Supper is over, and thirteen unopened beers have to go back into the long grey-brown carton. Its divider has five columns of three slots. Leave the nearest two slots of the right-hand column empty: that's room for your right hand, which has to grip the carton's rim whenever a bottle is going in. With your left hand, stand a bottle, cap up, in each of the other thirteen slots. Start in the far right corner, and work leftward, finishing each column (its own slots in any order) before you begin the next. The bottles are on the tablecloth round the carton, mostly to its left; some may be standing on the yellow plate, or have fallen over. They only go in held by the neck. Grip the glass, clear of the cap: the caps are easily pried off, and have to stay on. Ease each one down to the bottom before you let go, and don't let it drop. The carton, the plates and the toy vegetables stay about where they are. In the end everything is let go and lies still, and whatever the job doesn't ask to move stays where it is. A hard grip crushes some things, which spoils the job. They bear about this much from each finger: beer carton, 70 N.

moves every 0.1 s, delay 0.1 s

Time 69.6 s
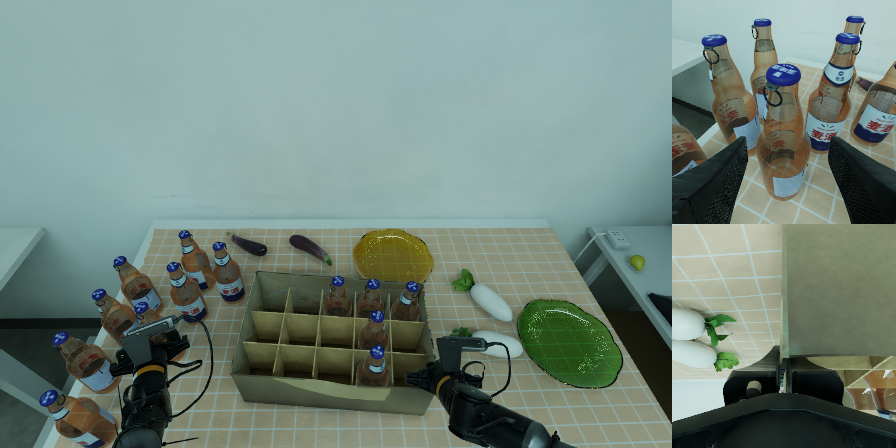C546 R553693332503577563400500505004 L399685347460539583590501543064

L495495503
L496495502
L496495502
L496496502
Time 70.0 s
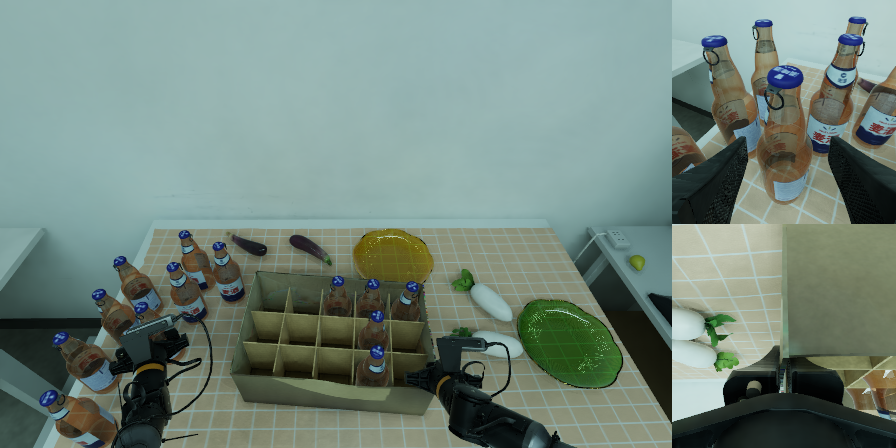C546 R553693332503577563400500505004 L398684347460538583590501543064

L498497502
L499499501
hold
hold
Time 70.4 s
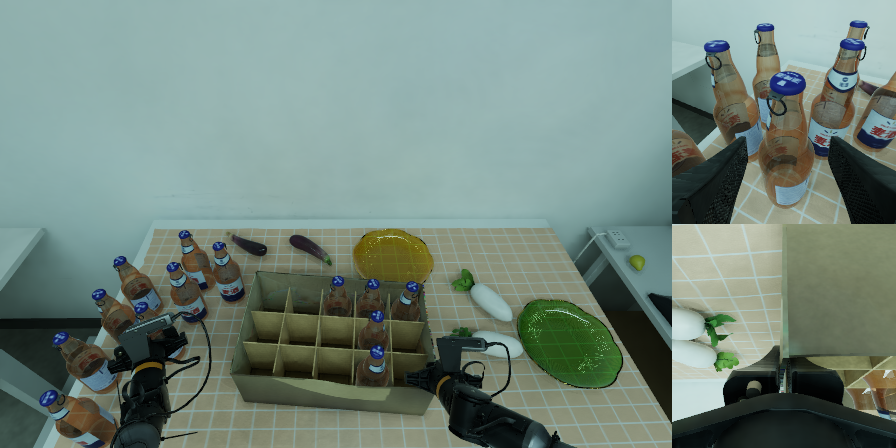C546 R553693332503577563400500505004 L398684348459538583590501544064

L496500507
L493501513501499500500
L490503519
L489505522
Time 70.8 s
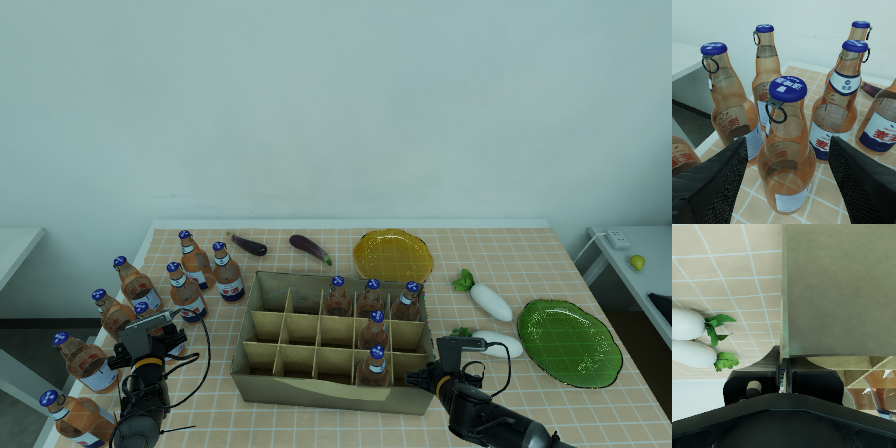C546 R553693332503577563400500505004 L396684351459538583590501544064

L490506520
L492506517
L495504510
L497502506
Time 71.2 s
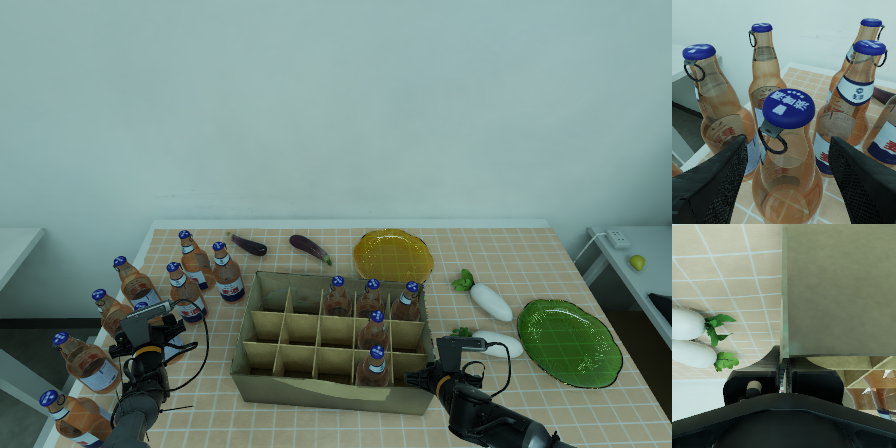C546 R553693332503577563400500505004 L393686357459538583590502544064

L498500502501499499460
L499500501501499499460
L499500500501500499460
L500499500501500499460
